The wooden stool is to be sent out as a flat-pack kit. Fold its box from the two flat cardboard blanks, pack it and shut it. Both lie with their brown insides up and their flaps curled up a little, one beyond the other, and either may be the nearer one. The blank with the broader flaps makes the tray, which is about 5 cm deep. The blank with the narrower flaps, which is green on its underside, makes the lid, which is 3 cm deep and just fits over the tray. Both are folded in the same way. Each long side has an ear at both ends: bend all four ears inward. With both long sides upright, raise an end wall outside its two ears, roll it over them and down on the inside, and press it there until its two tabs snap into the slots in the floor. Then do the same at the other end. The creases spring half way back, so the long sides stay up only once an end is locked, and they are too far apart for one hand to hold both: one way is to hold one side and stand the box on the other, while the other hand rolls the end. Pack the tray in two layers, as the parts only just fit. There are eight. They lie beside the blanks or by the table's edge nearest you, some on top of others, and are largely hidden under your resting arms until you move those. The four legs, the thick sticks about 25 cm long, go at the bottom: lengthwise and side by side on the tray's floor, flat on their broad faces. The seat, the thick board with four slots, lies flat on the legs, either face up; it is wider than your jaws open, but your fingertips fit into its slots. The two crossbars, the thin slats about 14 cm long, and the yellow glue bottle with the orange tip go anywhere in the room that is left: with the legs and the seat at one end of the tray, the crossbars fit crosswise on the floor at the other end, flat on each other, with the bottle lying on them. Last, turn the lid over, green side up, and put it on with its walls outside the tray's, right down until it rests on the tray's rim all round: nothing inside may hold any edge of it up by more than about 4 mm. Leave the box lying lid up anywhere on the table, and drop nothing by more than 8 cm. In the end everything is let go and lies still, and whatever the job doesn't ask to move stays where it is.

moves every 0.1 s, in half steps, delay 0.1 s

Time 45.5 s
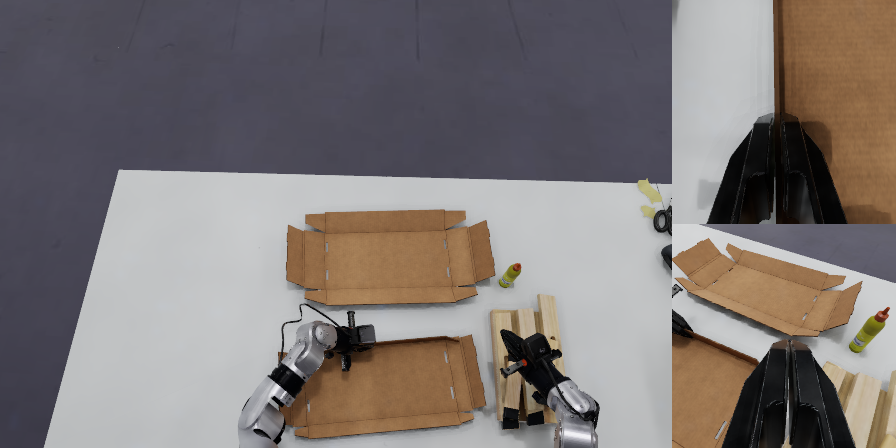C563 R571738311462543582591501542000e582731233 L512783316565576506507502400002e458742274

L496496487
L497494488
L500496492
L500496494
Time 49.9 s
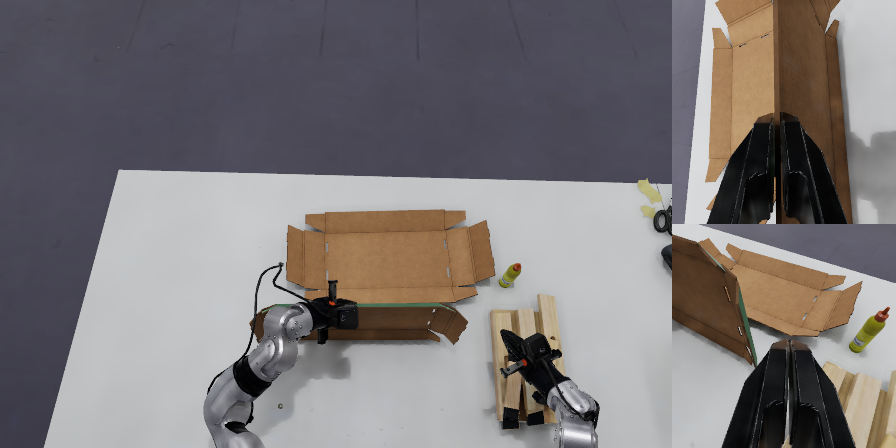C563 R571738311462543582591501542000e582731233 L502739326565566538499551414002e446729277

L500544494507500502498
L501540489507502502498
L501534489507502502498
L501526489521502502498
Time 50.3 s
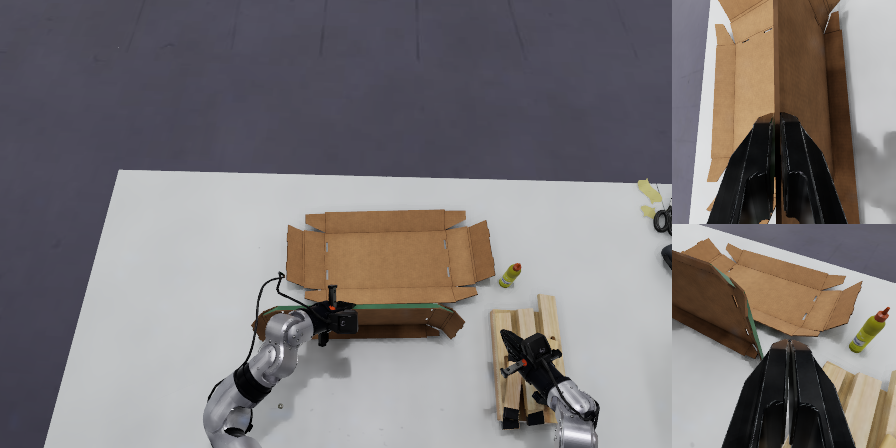C563 R571738311462543582591501542000e582731233 L502744326565564542500556417002e445733273

L501520489536502502498
L501516487544504502498
L502516487544504502498
L502516487542504502498
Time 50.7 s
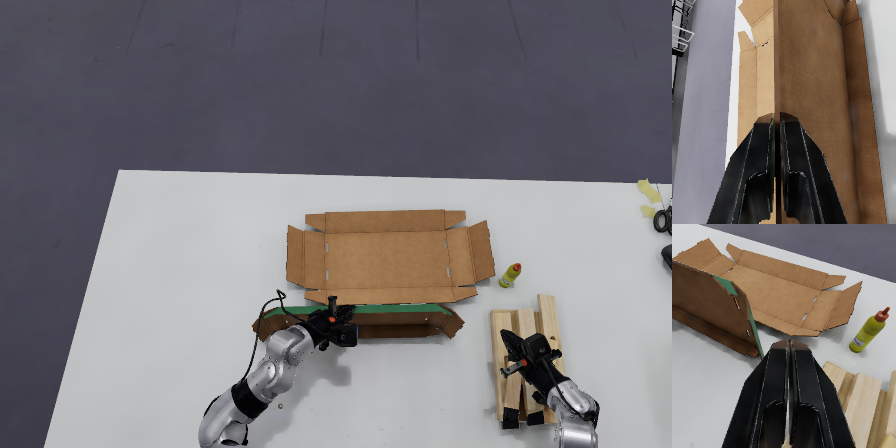C563 R571738311462543582591501542000e582732233 L502745326566549557500576435002e442737267

L504516486543502504498
R461500495498504501500 L504516486545502504498
R424502490496506501500 L504518486545502504498
R394502485494504502500 L504518486544504502498
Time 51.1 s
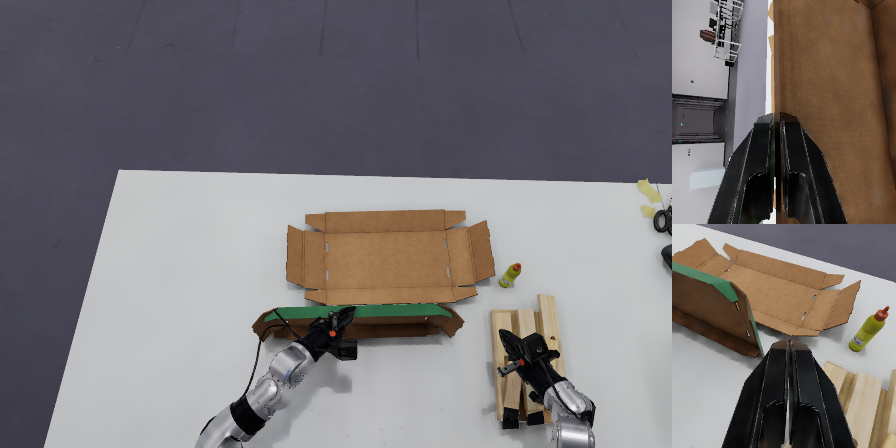C563 R566737311463543583592502540000e580734236 L502745325565530570501592460002e440741260

R391506483491504498500 L502518487542502502498
R429512483491502498500 L502520487542502502498
R465518481490496495500e499500504 L503520489544502502498
R497518488493500496500e516484475 L505520488528504502498
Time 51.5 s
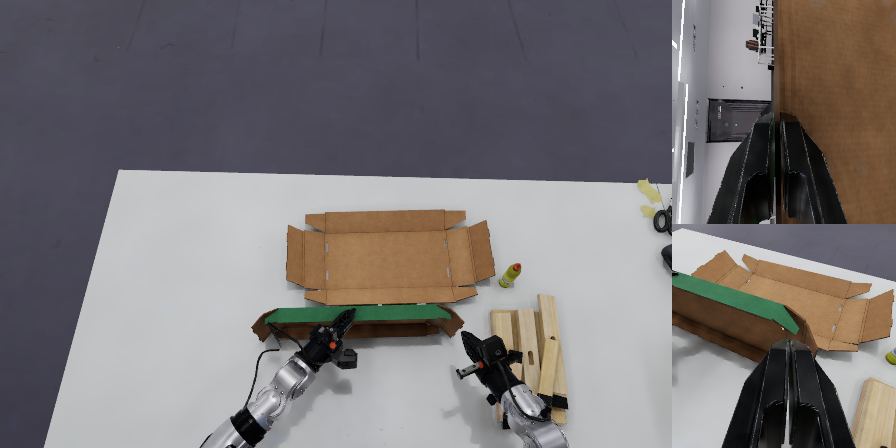C563 R554738309466545582593502537000e576741244 L502746325565508576501599489002e440743256

R491504496 L505520488509504504498
R490502503 L505518488
R494504500 L503518489494502502498
R498504499 L503518489494502502498
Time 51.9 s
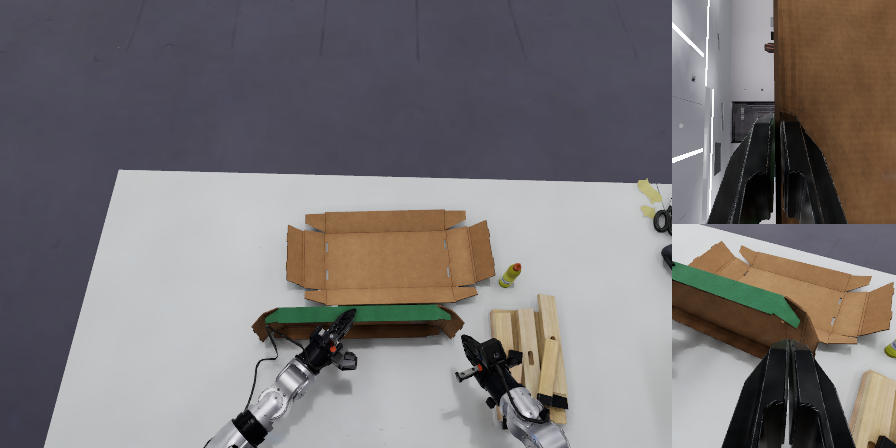C563 R553738309465545582592502538000e578739241 L502746325565503576500600496002e441744255

L503518489494502502498
L504516491494502502498
L504516493494502502498
L502514493494500502498
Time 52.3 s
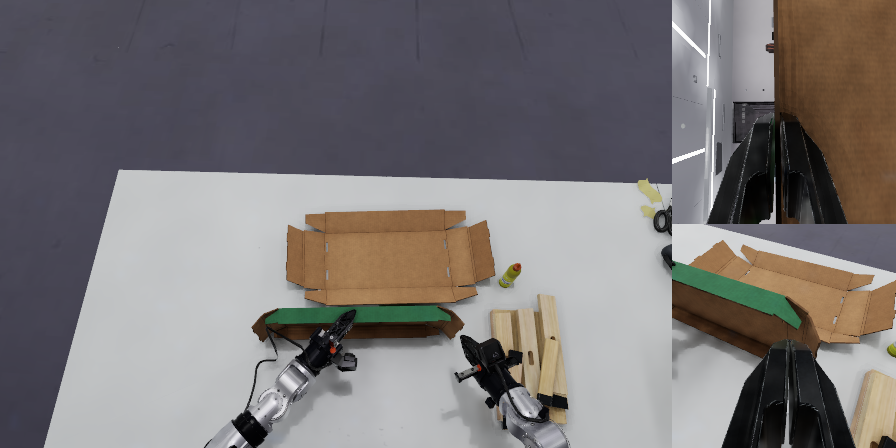C563 R552738309465546582592503538000e578739241 L502746324566503576500600496002e441744255

L501512496
L501512496
L501512498
L501512498
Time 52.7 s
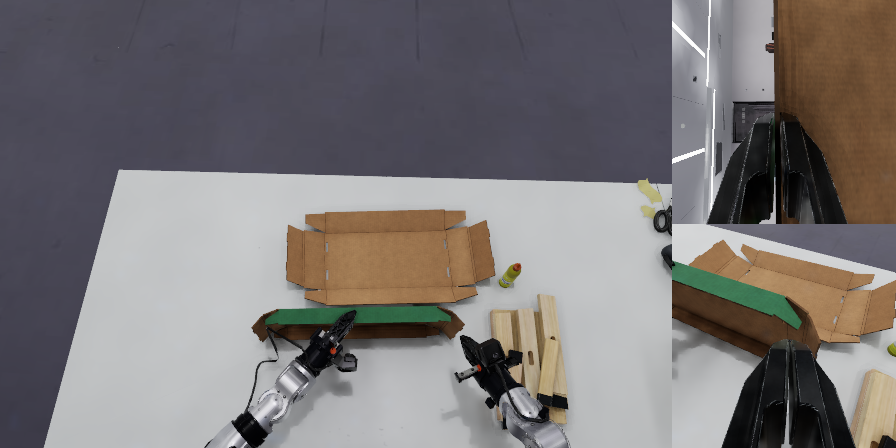C563 R552738309465546582592503538000e577740243 L502746324565503576500600496002e441744255

L501512498
L501512498
L501512498
L501512498
L501510498
L501510498
R493512535502504499500 L502512506
R485522571504510501500 L502514514494498500498
R482532597504514501500 L500518521492498500498
R480538597504514499500e478508554 L500520521492496500498
R488544562501510498500e489506520 L499518513492498500498
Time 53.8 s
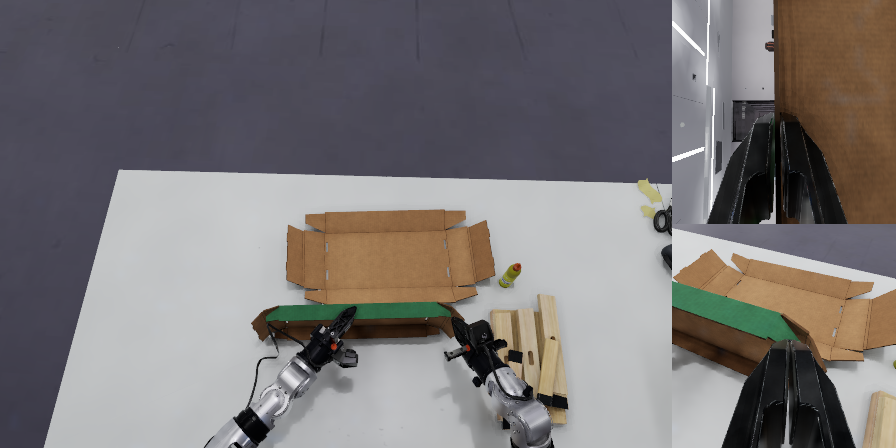C563 R549742323469543585595504532000e574742248 L503746327565503576500600496002e442744257

R493548525 L500516506494498500498
R487536506 L500516500494500502498
R476524503 L500516500494500502498
R478510502 L500516500494500502498
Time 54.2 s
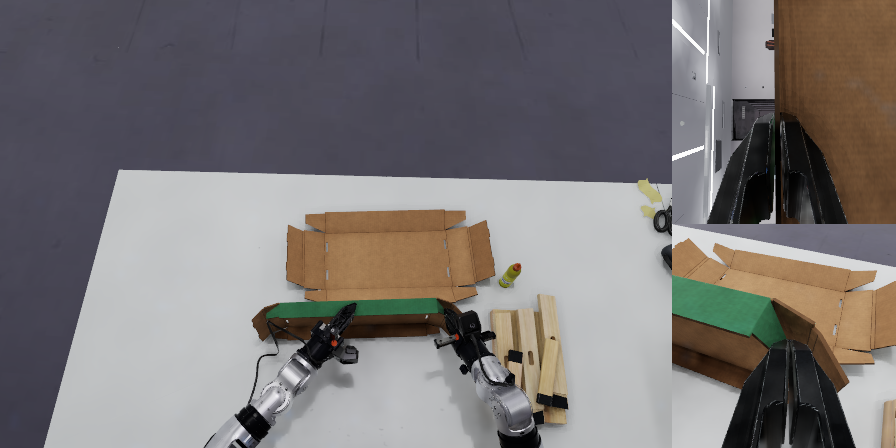C563 R547750326472544585595504530000e573743248 L503746328564503577501600496002e442744258

R488500501 L500516500494500502498
R505502474497490497500 L500516500494500500498
R518512445490482495500 L499516498494500500498
R520540453486476494500 L499516498492500502498
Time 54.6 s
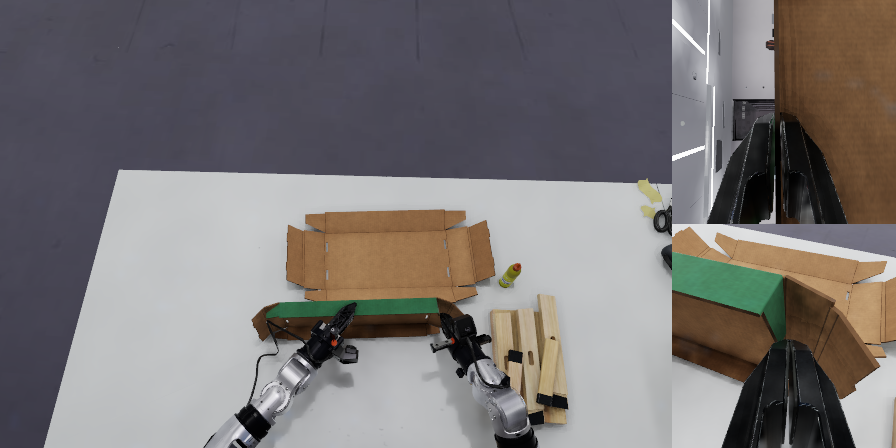C563 R549755321470550581594503533000e574743245 L503746328564502577501600496002e442744258

R507560479488474495500 L499516498492500502498
R508584498487474491500 L499516498492500502498
R509598495485474490500 L498518499492498502498
R510600493484474488500 L498518499492500502498
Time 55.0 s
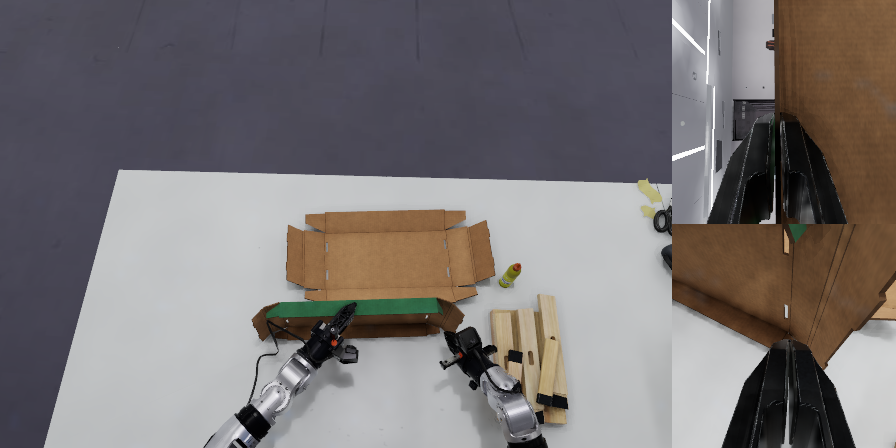C563 R551769317460559570588504547000e577740242 L503746328564502577501600496002e442744258

R509598493485474490500 L499516498492500502498
R498574509491482492500 L499518498492500502498
R490550522496490495500 L499518498492500502498
R487520518 L499518498492500502498
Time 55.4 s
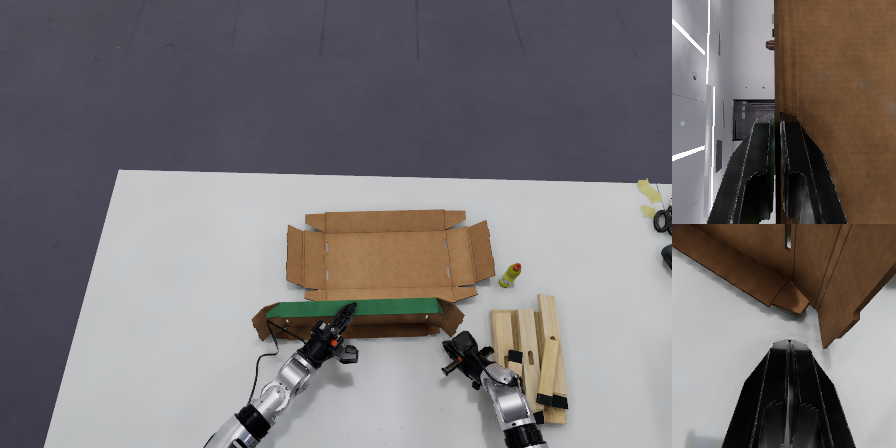C563 R551783318455566561583505556000e576740245 L503746328564502577501600496002e442744258

R495504510 L498518499492500502498
R489500513 L498516499492498502498
R484500525 L498516499492498502498
R484492523499504498500 L499518498492500502498
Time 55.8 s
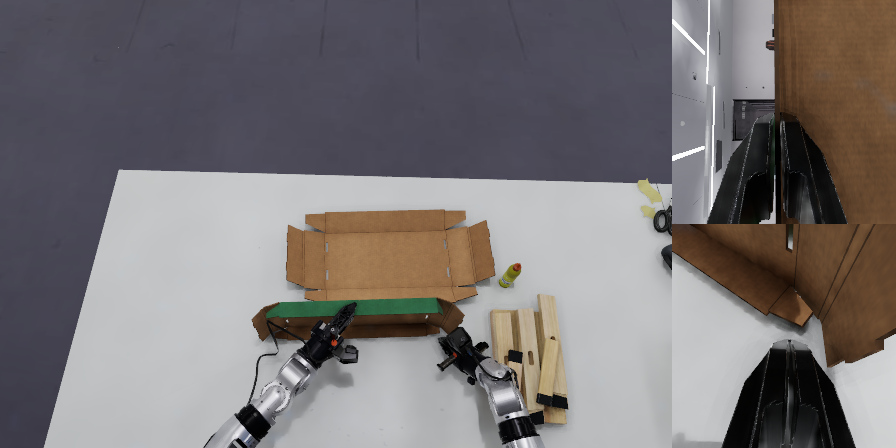C563 R549784321455565560582504557000e575741248 L503746328564503577500600496002e442744258

R487484514497508497500 L501518498492500502498
R484474511496512495500 L499518498492500502498
R479466512497514497500 L499518498494500502498
R477466513502510499500 L499518498494500502498
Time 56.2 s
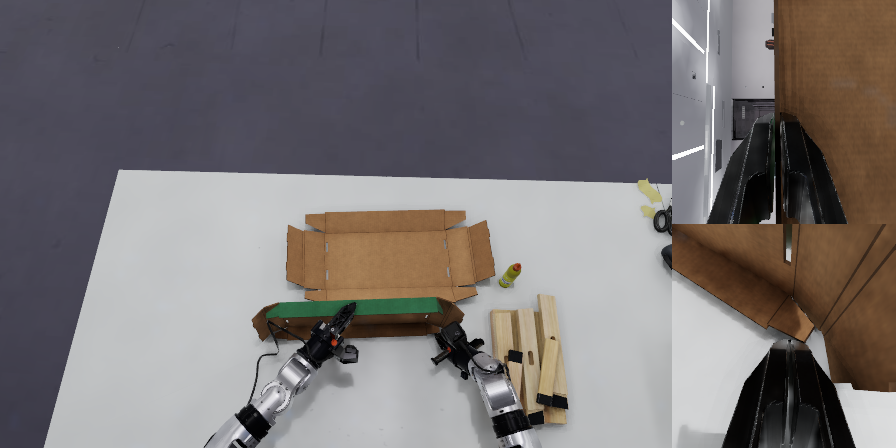C563 R548783321462570560586503551000e574742250 L503746328564503577501600496002e442744258

R477466515505504503500 L499516498494500502498
R484472515507500502500 L499516498494500500498
R487476514507498502500 L499516498494500502498
R504456476529502515500 L499516498494500502498
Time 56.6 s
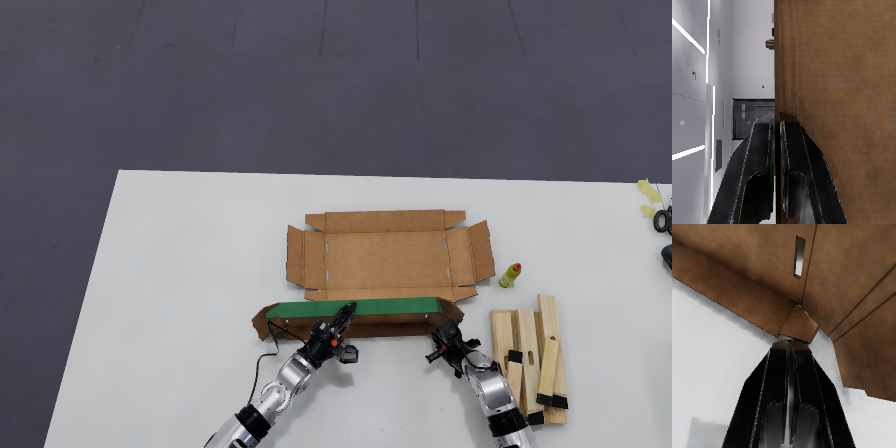C563 R546782321464571560587504549000e573742247 L503746328564502577501600496002e442744258

R520434438551508525500 L499516498492500502498
R551412459558504527529 L499516498494500502498
R572390511561498524529 L499518498492500502498
R594400531554496520520 L499518498492500502498
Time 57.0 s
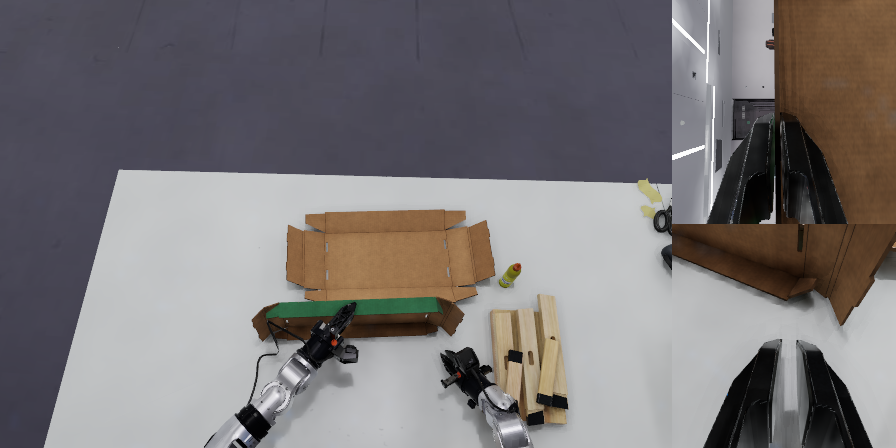C563 R554773313456549576588505547025e575742233 L503746328564503577501600496002e442744258

R605422518543498519500 L499518498492500502498
R575448531529498513500 L499518498492500502498
R542470546516500506500 L499518498492500502498
R510488572506500500500 L499518498492500502498
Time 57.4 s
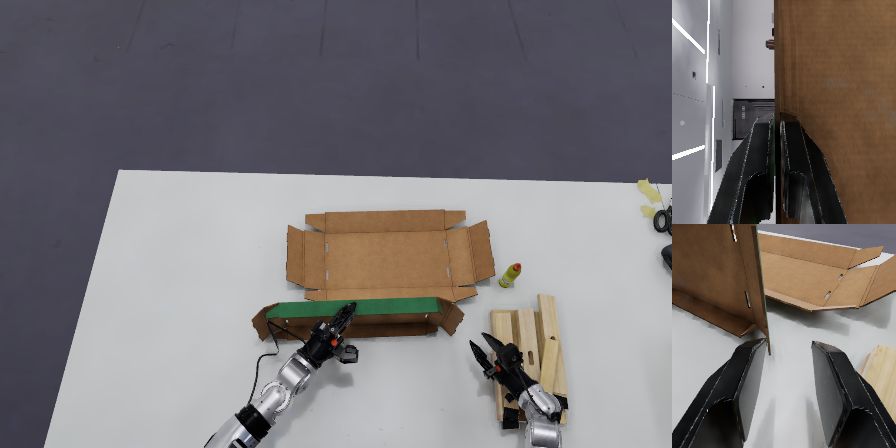C563 R568764318452530583587504549028e576741237 L503746328564503577501600496002e442744258

R496504587 L499518498492500502498
R494510558 L499518498492500502498
R497512520 L499518498492500502498
R498504501 L499518498492500502498
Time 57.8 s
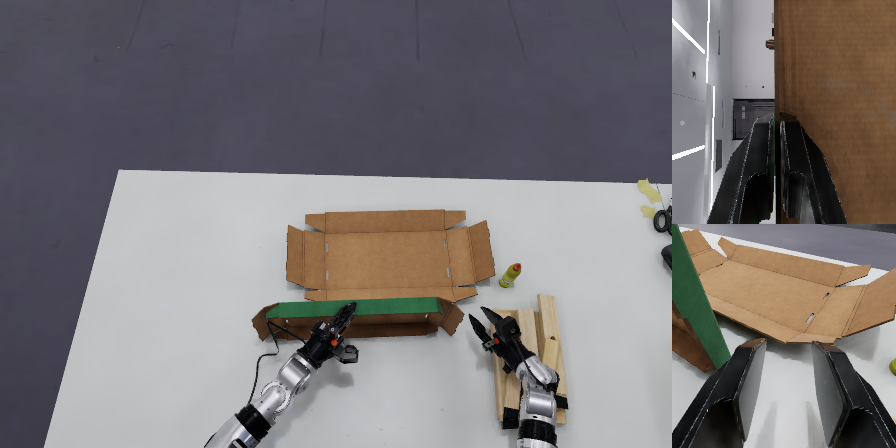C563 R568765329453531583588504548028e575741247 L503746328564503577501600496002e442744258

R495494504 L499518498492500502498
R495494504 L499518498492500502498
R495490504 L499518498492500502498
R495490504 L499518498492500502498
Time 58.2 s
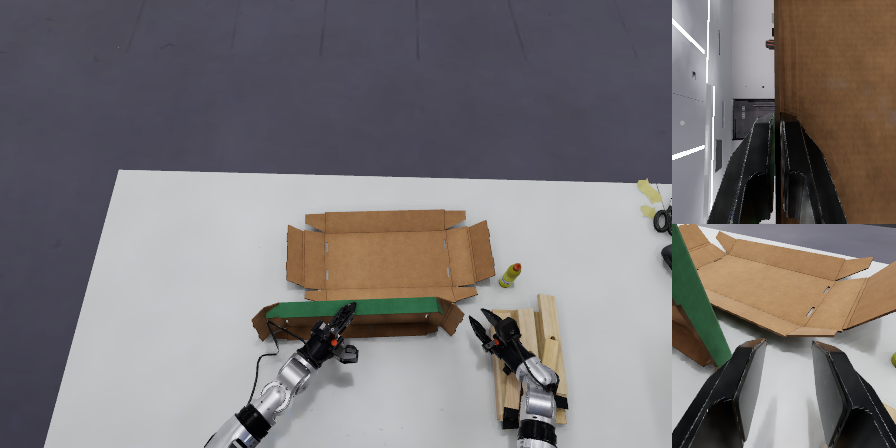C563 R568766329453531583588504548028e575741247 L503746328564503577501600496002e442744258

R495492504 L499518498492500502498
R499494502 L499518498492500502498
R501496502 L499518498492500502498
L499518498492500502498
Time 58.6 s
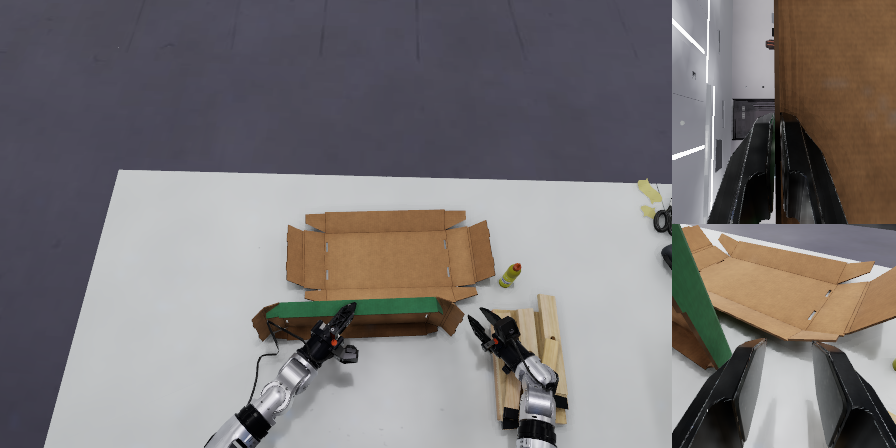C563 R567765329452530583587503549028e575742246 L503746328564503577501600496002e442744258

L499518498492500502498
L499518498492500502498
L499518498492500502498
R495498474502498501471 L499518498492500502498
R490496449502498501471 L499518498492500502498
R485490434504498501485 L499518498492500502498
R486480435508498500500 L499518498492500502498
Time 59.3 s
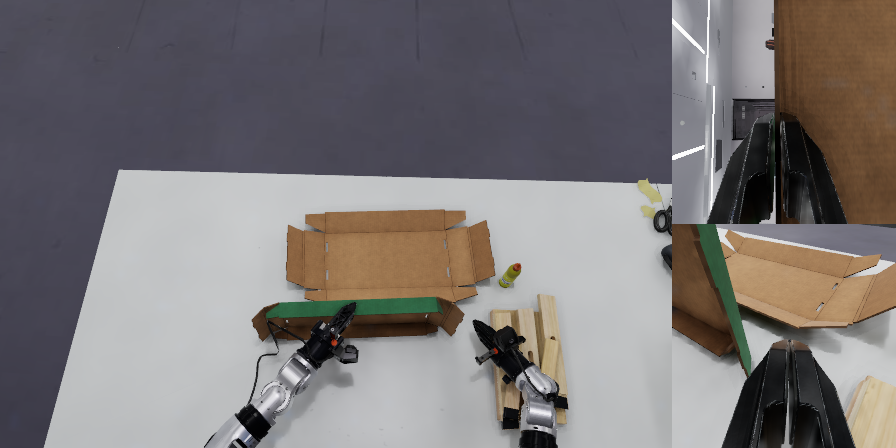C563 R566766321451531582587504550000e575742240 L503746328564503577501600496002e442744258

R470512459491496490500 L499518498492500502498
R454544484476492482500 L499518498492500502498
R442576494461490474500 L499518498492500502498
R441592490455490473500 L499518498492500502498
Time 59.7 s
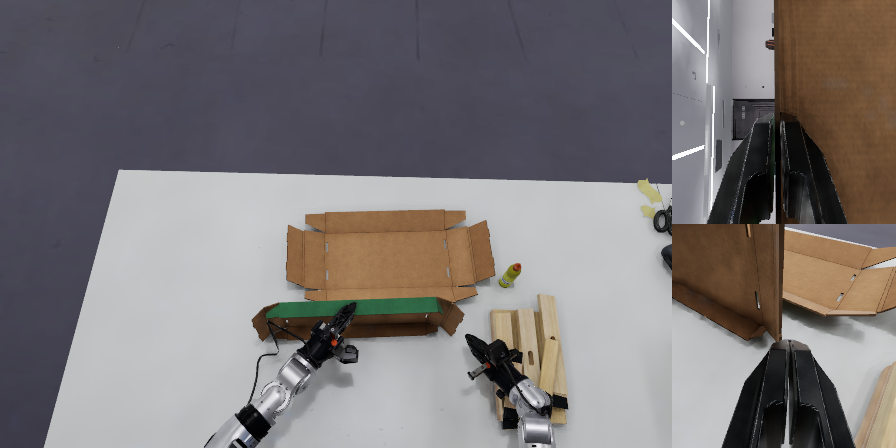C563 R559770317451542577585502553000e576741237 L503746328564503577501600496002e442744258

R447576517457494475500 L499518498492500502498
R455560546462496477500 L499518498492500502498
R472542539470500484500 L499518498492500502498
R491540511476502488500 L499518498492500502498
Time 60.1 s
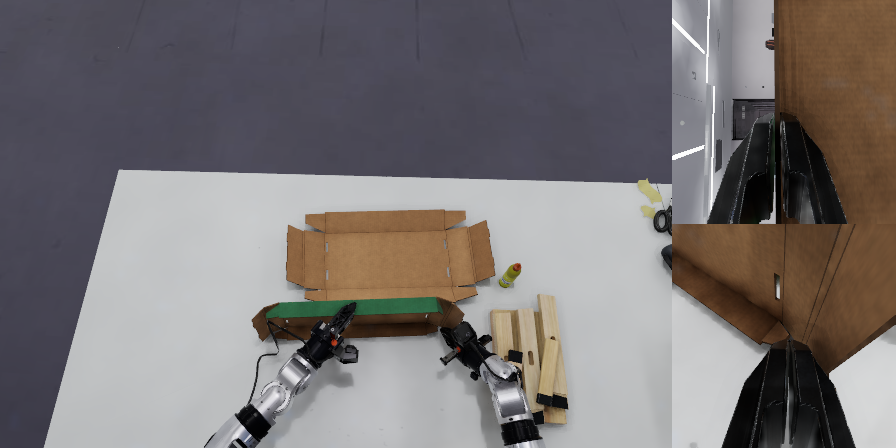C563 R549778325455561565583501556000e575741248 L503746328564503577501600496002e442744258

R491522496483508492500 L499518498492500502498
R479504500490512495500 L499518498492500502498
R468496499493508498500 L499518498492500502498
R459490501 L499518498492500502498
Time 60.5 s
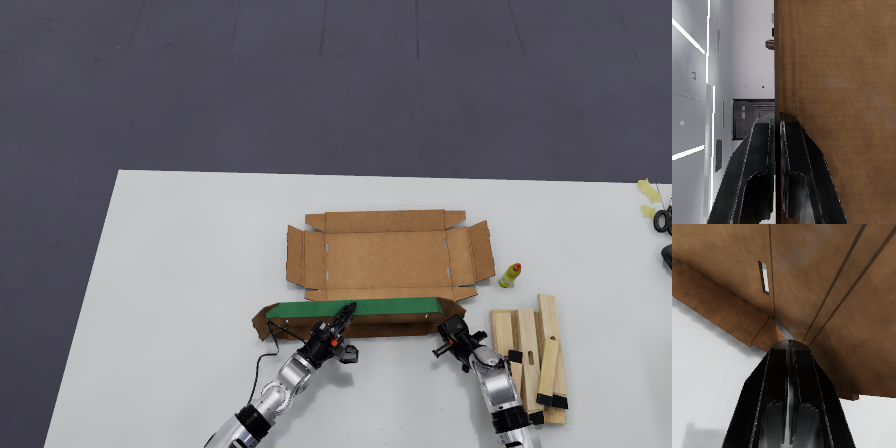C563 R550780325465568564587498549000e573742252 L503746328564503577501600496002e442744258

R462494498498496507500 L499518498494500502498
R489502499 L499516498494500502498
R493504498 L499516498494500502498
R495504497 L499516498494500500498
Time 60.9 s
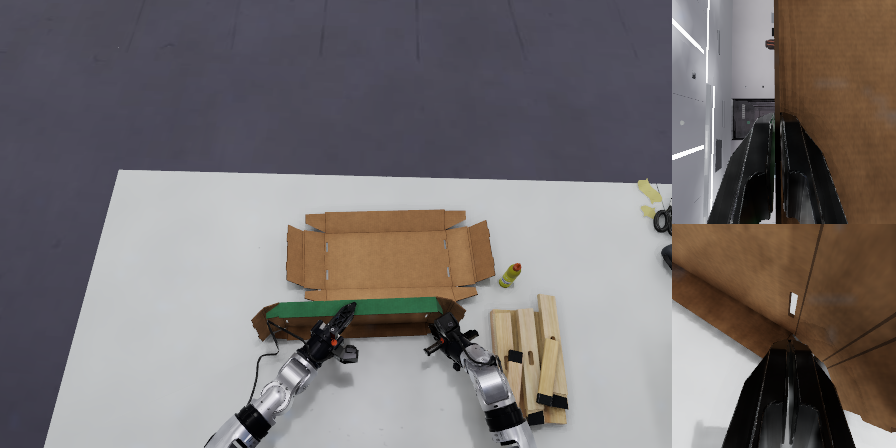C563 R545778326462568563586501551000e572743252 L503746328564503577501600496002e442744258

R504494478510502505500 L499516498494500500498
R515484458520504513500 L499516498494500502498
R523468450530506516500 L501516496492500502498
R526454459536506517500 L501516498492500502498
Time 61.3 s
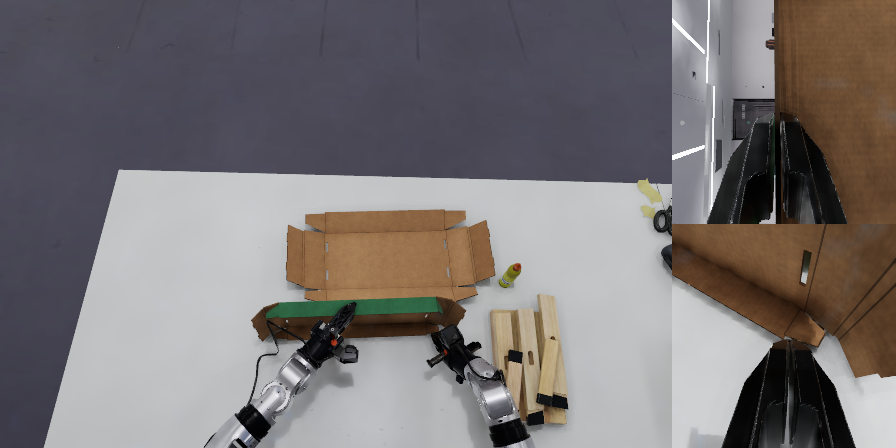C563 R547779318460561568587503549000e573743244 L503746328564503577501600496002e442744258

R551442481538502518529 L499518498492500502498
R580432502541498520529 L499518498492500502498
R604430514541498520520 L499518498492500502498
R613438509537498521500 L499518498492500502498
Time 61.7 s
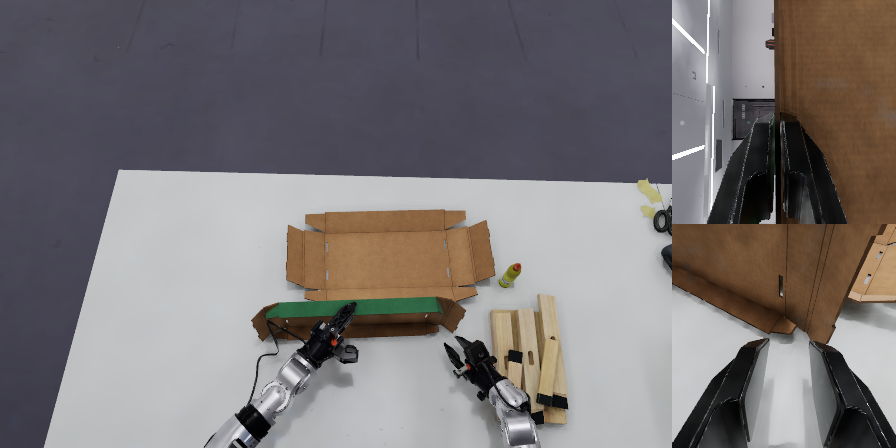C563 R558769316453539579586502550028e575742235 L503746328564503577501600496002e442744258

R581462523522500512500 L499518498492500502498
R549484540512502505500 L499518498492500502498
R514502565 L499518498492500502498
R502518580 L499518498492500502498
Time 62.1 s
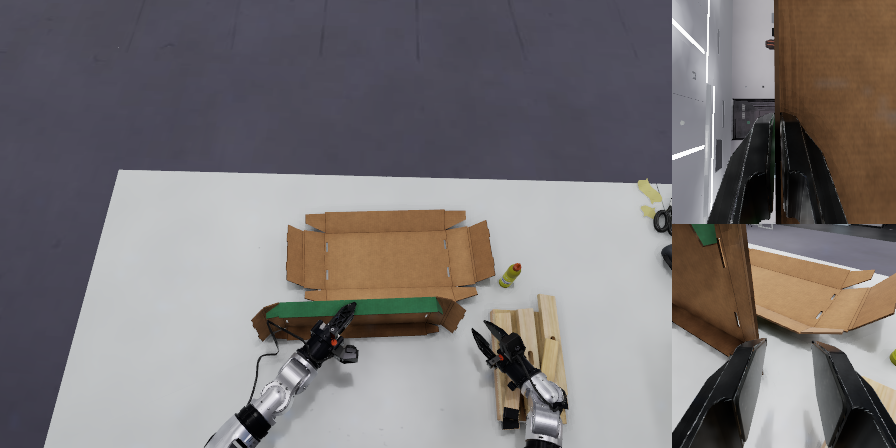C563 R568761324451526583586501551028e575742241 L503746328564503577501600496002e442744258

R498524551492502500500 L499518498492500502498
R504526513491502498500 L499518498492500502498
R505520495493500498500 L499518498492500502498
R503512497 L499518498492500502498
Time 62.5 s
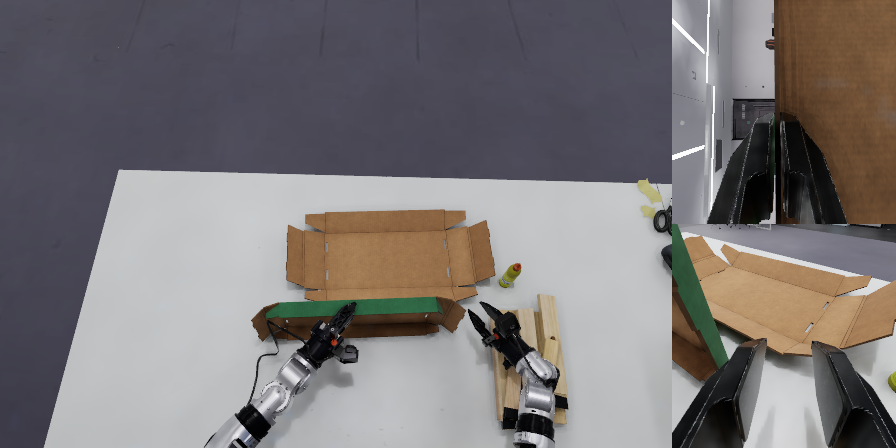C563 R567763331451527583586502550028e574742250 L503746328564503577501600496002e442744258

R503508497 L499518498492500502498
R501504498 L499518498492500502498
R501504498 L499518498492500502498
L499518498492500502498
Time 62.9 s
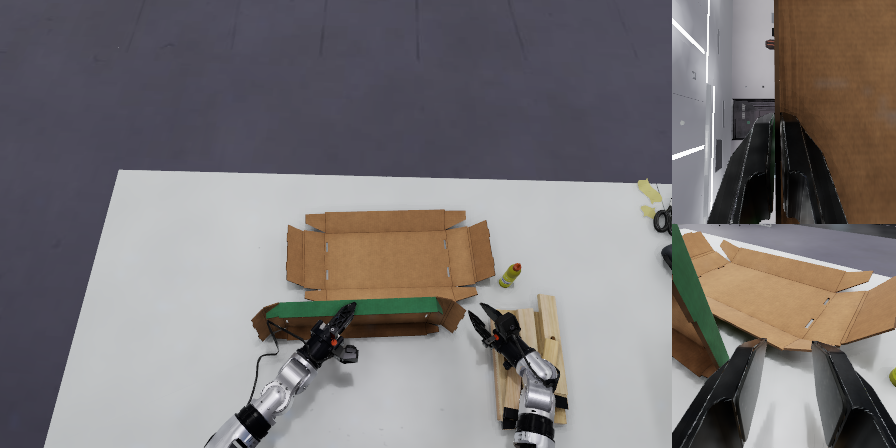C563 R567764331451528582586502551028e574742249 L503746328564503577501600496002e442744258

L499518498492500502498
L499518498492500502498
L499518498492500502498
L499518498492500502498
L499518498492500502498
R496498472500500500471 L499518498492500502498
R490498445500500500471 L499518498492500502498
R484486430503500503485 L499518498492500502498
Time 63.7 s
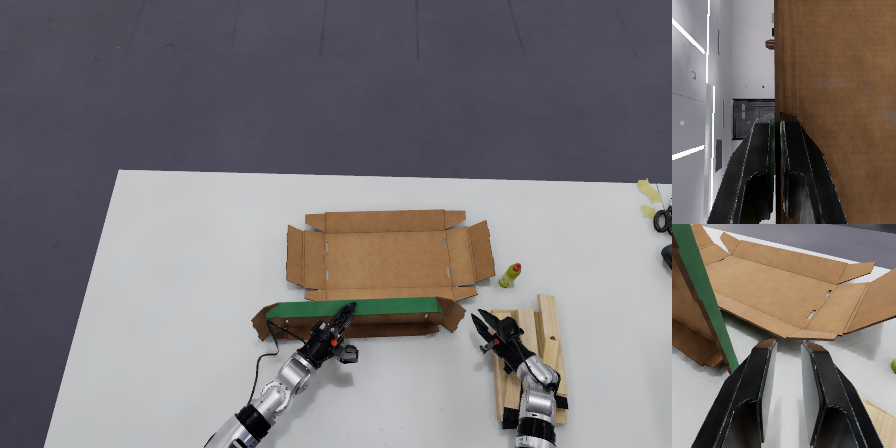C563 R567767325451532581586503550000e575742244 L503746328564503577501600496002e442744258

R482472437507500502500 L499518498492500502498
R469494457497506497500 L499518498492500502498
R456518477487512489500 L499518498492500502498
R446540486477514486500 L499518498492500502498
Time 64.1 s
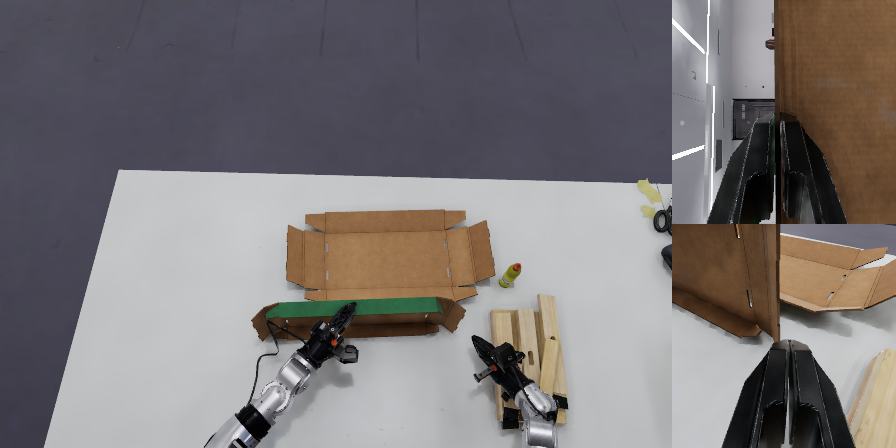C563 R563767316455535582588502547000e575742233 L503746328564503577501600496002e442744258

R443558481471514485500 L499518498492500502498
R453552495478512490500 L499518498492500502498
R462546507486508494500 L499518498492500502498
R470540517490506495500 L499518498492500502498
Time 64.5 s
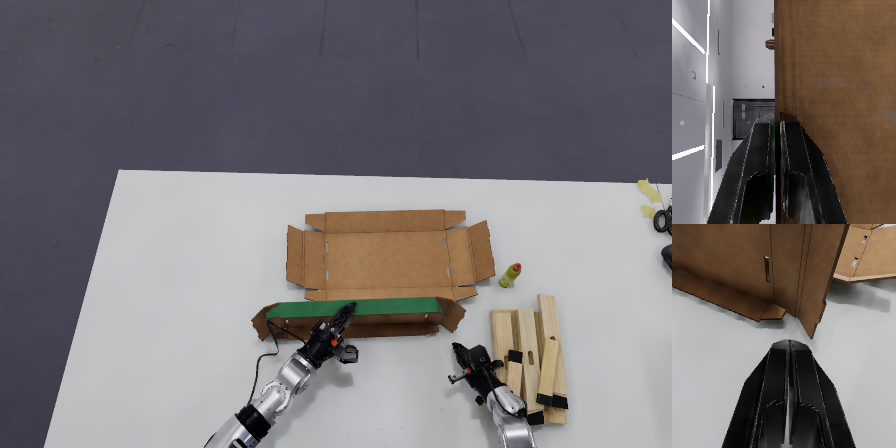C563 R554776315464548580591502541000e573744233 L503746328564503577501600496002e442744258

R472540518490506495500 L499518498492500502498
R480542516491504496500 L499518498492500502498
R485540515495502497500 L499518498492500502498
R494526508 L499518498492500502498
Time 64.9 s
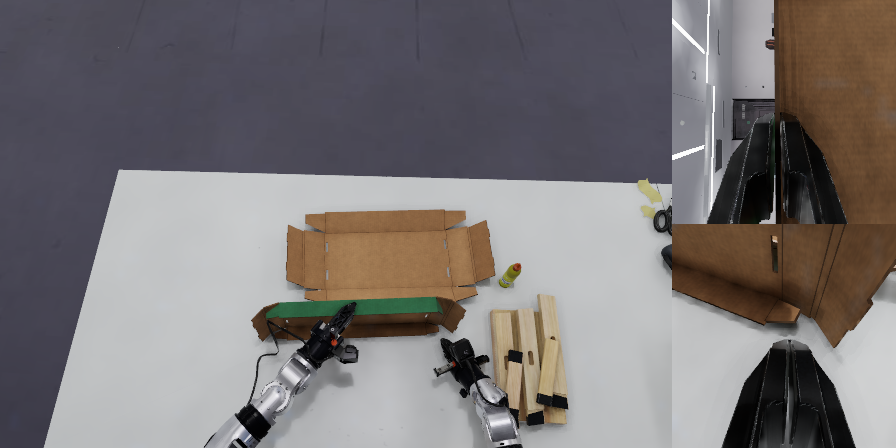C563 R551782319467552578592501538000e570747237 L503746328564503577501600496002e442744258

R497512503 L499518498492500502498
R493502519 L499518498492500502498
R490500536 L499518498492500502498
R485500534 L499518498492500502498
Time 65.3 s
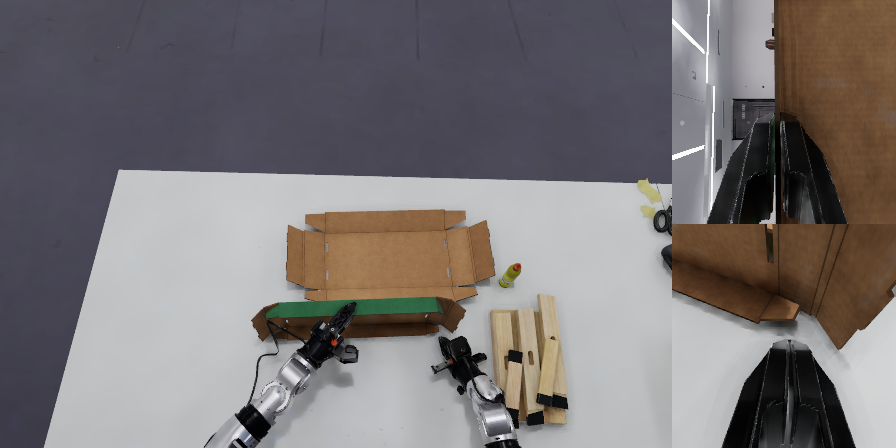C563 R550783322467551579592500538000e569748240 L503746328564503577501600496002e442744258

R484502517 L499518498492500502498
R481494507 L499518498492500502498
R479486506 L499518498492500502498
R474480505 L499518498492500502498
